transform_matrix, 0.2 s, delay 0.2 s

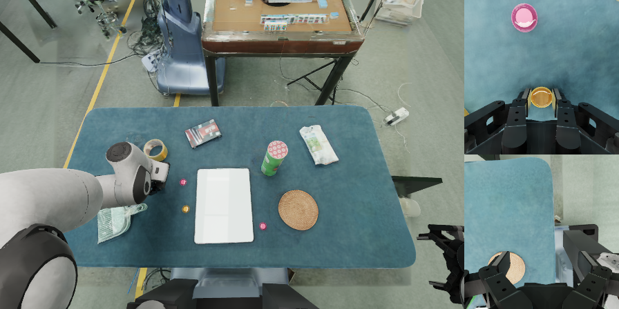R 245 -472 316, 0 -1 -100, -100 1 0, 85. L 480 306 20, 0 0 -100, -100 7 0, 27. Camera 255 -27 860, 40 4 -91, 4 -100 -2
right matrix: -0.013 -1.000 0.001 0.245 -1.000 0.013 -0.005 -0.472 0.005 -0.001 -1.000 0.316; gripper: 0.085
left matrix: -0.067 -0.998 0.000 0.480 -0.998 0.067 0.004 0.306 -0.004 0.000 -1.000 0.020; gripper: 0.027

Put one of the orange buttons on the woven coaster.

left matrix: -0.066 -0.998 0.001 0.473 -0.998 0.066 0.005 0.261 -0.005 -0.001 -1.000 0.058; gripper: 0.000
